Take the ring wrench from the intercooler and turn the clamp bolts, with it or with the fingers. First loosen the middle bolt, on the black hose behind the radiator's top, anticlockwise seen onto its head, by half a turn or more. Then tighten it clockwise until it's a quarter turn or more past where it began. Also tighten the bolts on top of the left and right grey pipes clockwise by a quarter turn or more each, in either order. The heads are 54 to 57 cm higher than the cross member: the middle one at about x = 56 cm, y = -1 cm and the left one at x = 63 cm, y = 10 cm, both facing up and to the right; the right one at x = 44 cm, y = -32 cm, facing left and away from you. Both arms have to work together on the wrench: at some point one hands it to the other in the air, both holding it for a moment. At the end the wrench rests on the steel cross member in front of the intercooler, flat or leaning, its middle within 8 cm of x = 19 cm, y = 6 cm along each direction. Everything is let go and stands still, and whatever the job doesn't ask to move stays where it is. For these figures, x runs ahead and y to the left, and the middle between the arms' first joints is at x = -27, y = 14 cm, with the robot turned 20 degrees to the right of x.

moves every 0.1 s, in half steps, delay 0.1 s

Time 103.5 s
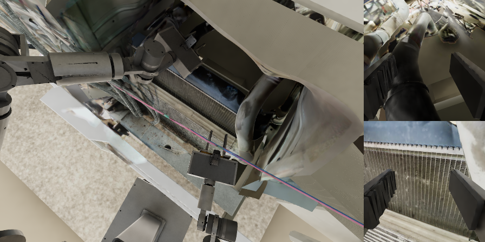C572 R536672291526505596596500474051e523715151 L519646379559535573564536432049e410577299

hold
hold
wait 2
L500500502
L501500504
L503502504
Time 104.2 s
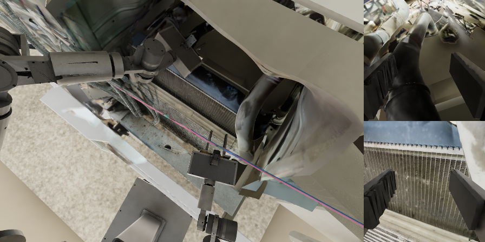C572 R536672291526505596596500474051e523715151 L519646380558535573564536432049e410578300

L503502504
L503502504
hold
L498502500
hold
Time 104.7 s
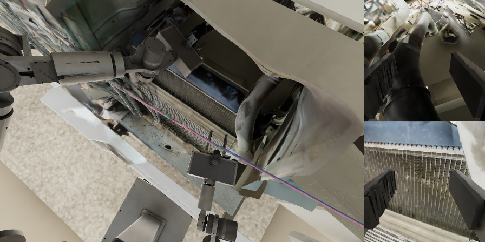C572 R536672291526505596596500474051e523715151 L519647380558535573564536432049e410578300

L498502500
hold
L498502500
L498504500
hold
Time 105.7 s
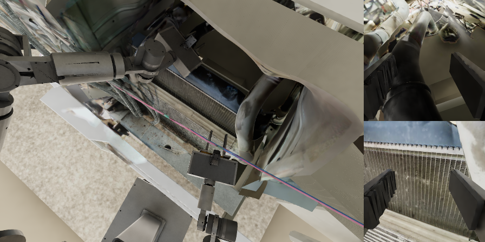C572 R536672291526505596596500474051e523715151 L519647380559535573564536432049e410579300

hold
L500500498
L502498498
hold
hold
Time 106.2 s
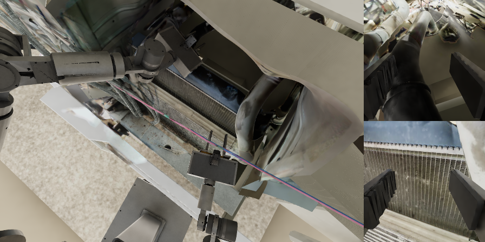C572 R536672291526505596596500474051e523715151 L519647380558535573564536432049e410578300

hold
L500502498
L498502500
L498502500
hold
hold
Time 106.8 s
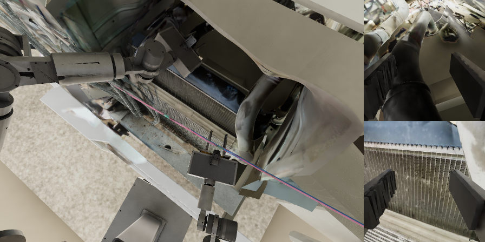C572 R536672291526505596596500474051e523715151 L519647380559535573564536432049e410578300

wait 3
L498504500
L498504500
hold
L498504500
L498504498
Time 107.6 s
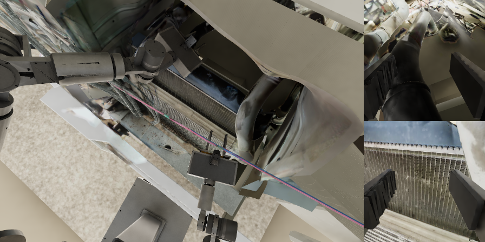C572 R536672291526505596596500474051e523715151 L519647380559535573563536432049e410578300

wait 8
L498504500
L498504500
L498504500
L498504500
hold
hold
hold
hold
hold
hold
hold
L498504500
L498504500
L498504500
L498504500
L498504500
L498504500
L498504500
L498504500
L498504500
L498504500
L498504500
L498504500
L498504502
L498504502
L498504502
L499506504
L499506504
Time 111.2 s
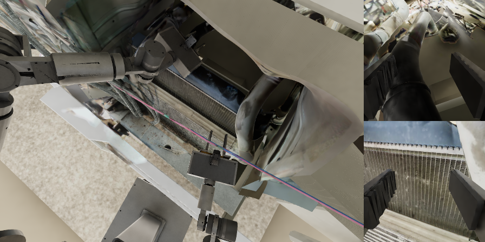C572 R536672291526505596596500474051e523715151 L519648380559535573563536432049e410579300

L499506504
L499504504
L499504504
L499504504
L499504506
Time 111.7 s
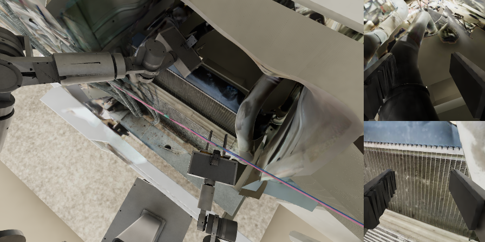C572 R536672291526505596596500474051e523715151 L520648381559535573563536431049e410579300

L499504506
L500500500
L500500500
L501500504
hold
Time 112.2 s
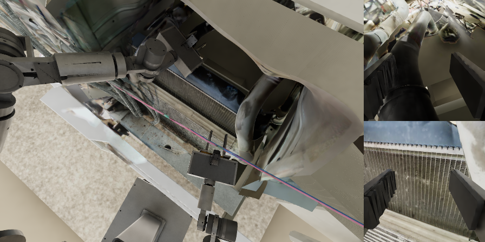C572 R536672291526505596596500474051e523715151 L520648381559535573564536432049e411580300

hold
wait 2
L502496500
L504490501
L504492501
hold
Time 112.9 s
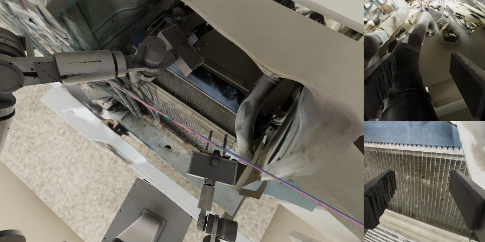C572 R536672291526505596596500474051e523715151 L520647382558535573564536432049e411580301

hold
hold
L504494497
L508486497
L508482497
L505484495
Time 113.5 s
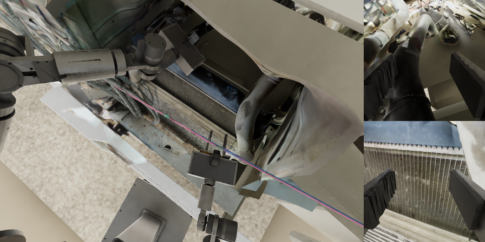C572 R536672291526505596596500474051e523715151 L521645381558535573564536432049e410580300

L503484493
L503484491
L501490494
hold
hold
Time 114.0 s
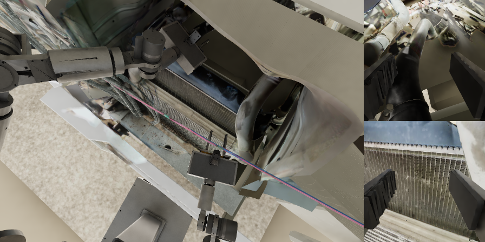C572 R536672291526505596596500474051e523715151 L522642380558535573564536432049e410578300

hold
L498500500
L498502500
L498502500
L496504501
L496504499
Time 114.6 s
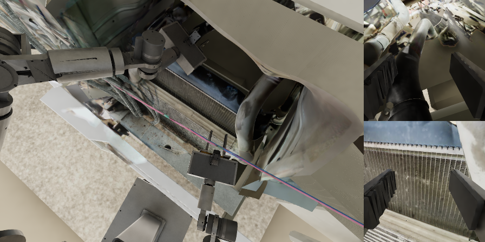C572 R536672291526505596596500474051e523715151 L522642380558535573564536432049e410578300

L496502499
L496502501
L496504501
L496504499
L496504499
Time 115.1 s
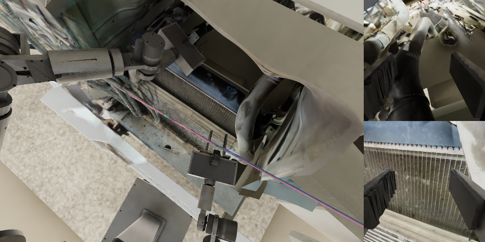C572 R536672291526505596596500474051e523715151 L521643379559535573564536432049e410577299

L496504501
L498504500
L498504500
L496504501
L496504501
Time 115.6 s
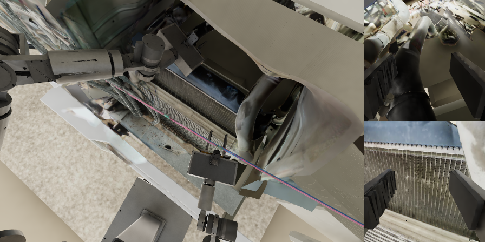C572 R536672291526505596596500474051e523715151 L520644379559535573564536432049e410577299

L496504501
L496504499
L498504498
L498504500
L496504501
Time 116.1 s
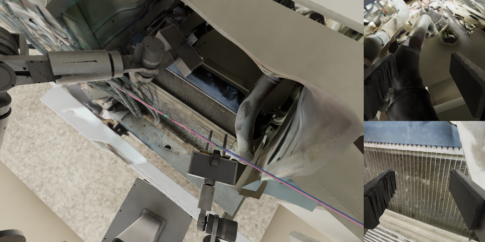C572 R536672291526505596596500474051e523715151 L519645379559535573564536432049e410577299

L496504501
L498504500
L498504500
L496504501
L496504501
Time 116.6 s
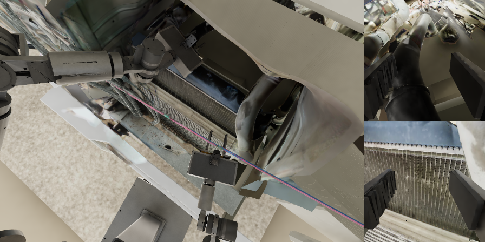C572 R536672291526505596596500474051e523715151 L519646379559535573564536432049e410577299

L498504500
hold
L498504500
L498504500
hold
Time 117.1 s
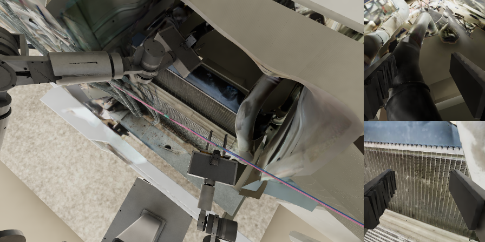C572 R536672291526505596596500474051e523715151 L518646379559535573564536432049e410577299

L498504500
L498504500
L498504500
L498504500
L498502498
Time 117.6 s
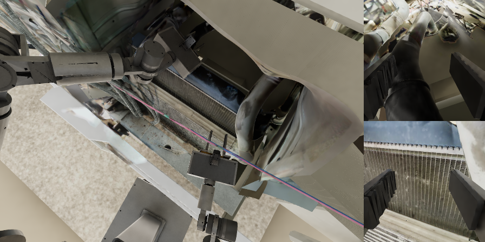C572 R536672291526505596596500474051e523715151 L518647379559535573564536432049e410577300

L498502498
L500500500
hold
L502500500
hold
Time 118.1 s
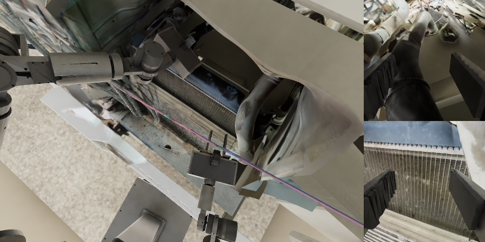C572 R536672291526505596596500474051e523715151 L518647379559535573564536432049e410577299

hold
hold
L498502500
hold
L498502500
L498504500
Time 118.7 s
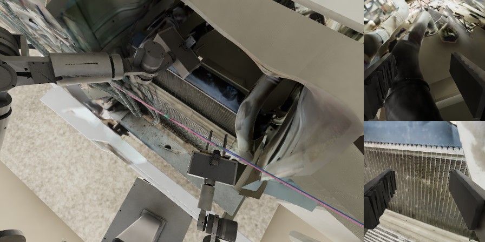C572 R536672291526505596596500474051e523715151 L518647379559535573563536432049e410577300

hold
hold
hold
hold
hold
hold
hold
L498502500
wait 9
L498502502
L498502502
L498504502
L498504502
hold
hold
hold
hold
hold
hold
hold
L498502502
L501502504
L501502504
L499504504
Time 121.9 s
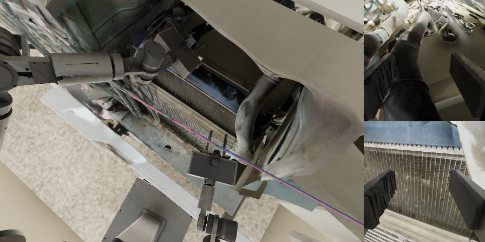C572 R536672291526505596596500474051e523715151 L518647379559535573563536432049e410578300

L500500500
L500500500
L489502498
L493498493
L508496501
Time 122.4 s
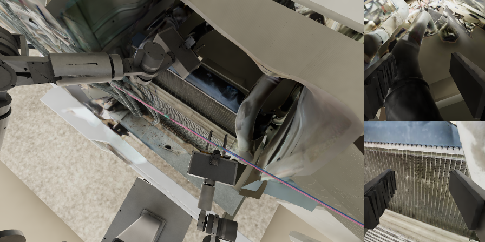C572 R536672291526505596596500474051e523715151 L518647379559535573563536432049e410577299

L511498502
L504500501
hold
hold
hold
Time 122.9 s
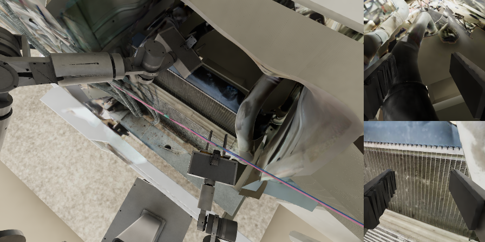C572 R536672291526505596596500474051e523715151 L519647379558535573564536432049e410578299

L500498502
L501498504
L499498504
L499498504
L501498504
hold
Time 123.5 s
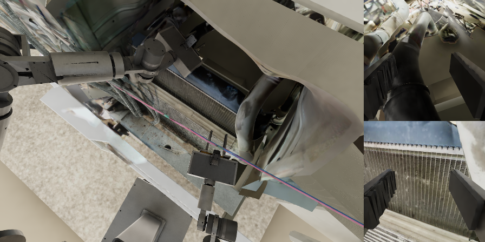C572 R536672291526505596596500474051e523715151 L519646380558535573564536432049e410578300

L498502500
hold
L498502500
hold
L500502502
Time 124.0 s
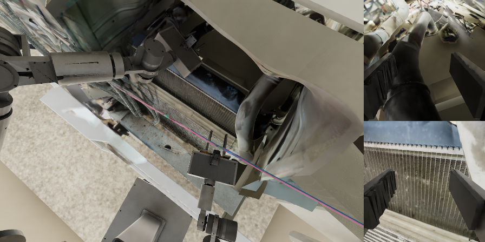C572 R536672291526505596596500474051e523715151 L519647380559535573564536432049e410578300

L500502502
L498502500
hold
L498502500
L500500500
hold
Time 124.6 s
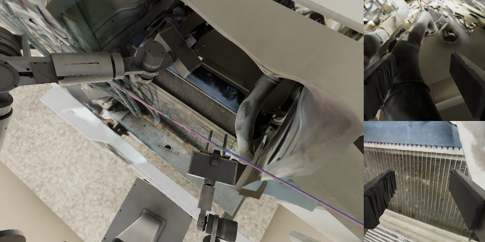C572 R536672291526505596596500474051e523715151 L519647380559535573563536432049e410578300

hold
L502500502
L504500501
hold
hold
